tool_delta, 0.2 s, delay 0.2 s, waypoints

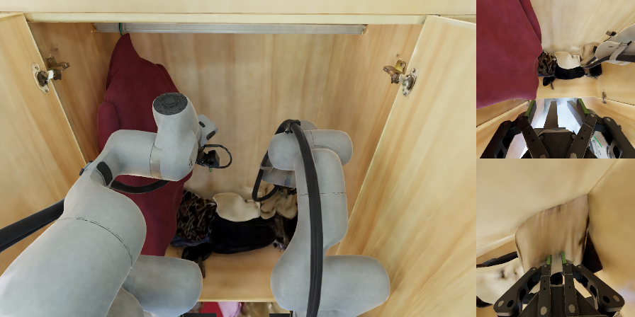R 246 939 983, 1 98 22, 93 7 -36, 25. L -131 515 653, 1 88 48, 100 -1 0, 91. Camera 1172, 0 59 81, 100 -1 0

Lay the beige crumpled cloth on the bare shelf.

R501500515502501502475
